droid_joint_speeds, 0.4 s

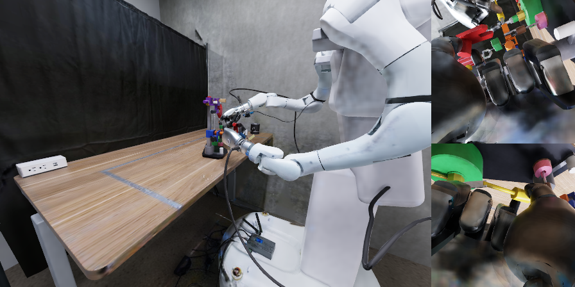R joints -59 -48 -22 -128 -29 -15 29, 473 -42 136, 2 50 -86, -99 -12 -9, 13, tips -19 -149 241, -19 -173 242, -5 -143 145, 21 -137 143, 37 -147 131. L joints 95 7 2 -102 -7 -38 -18, 351 82 185, 26 -93 25, 95 19 -26, 13, tips -39 156 227, -40 181 227, -20 155 132, 0 156 130, 15 166 116. Camera 20 779 294, 52 -82 -26, -84 -54 0

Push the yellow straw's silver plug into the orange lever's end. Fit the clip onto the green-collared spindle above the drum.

[0.02, 0.03, -0.04, -0.01, -0.04, -0.04, 0.01, 1.00, 0.000, 0.000, 0.000, 0.000, 0.000, 0.000, 0.000, 0.000, 0.000, 0.000, 0.000, 0.000, 0.000, 0.000, 0.000, 0.00, 0.00, 0.00, 0.00, 0.00, 0.00, 0.00, 1.00, 0.000, 0.000, 0.000, 0.000, 0.000, 0.000, 0.000, 0.000, 0.000, 0.000, 0.000, 0.000, 0.000, 0.000, 0.000]
